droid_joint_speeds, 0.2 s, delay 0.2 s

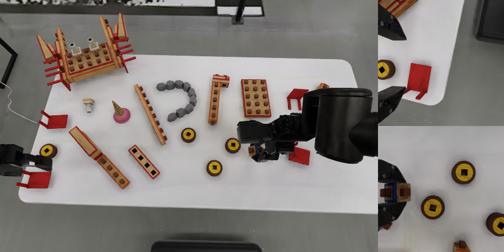R joints -93 -38 116 -107 -44 48 30, 418 -123 58, 4 16 -99, 100 7 5, 31. L joints 47 114 13 -79 -55 -54 -8, 336 537 89, 0 0 -100, -19 98 0, 80. Camera 213 86 740, 39 1 -92, 2 -100 0

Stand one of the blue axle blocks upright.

[0.13, -0.21, -0.07, 0.15, 0.01, -0.54, 0.09, 1.00, 0.12, 0.00, -0.05, 0.00, -0.19, 0.19, 0.15, 0.17]
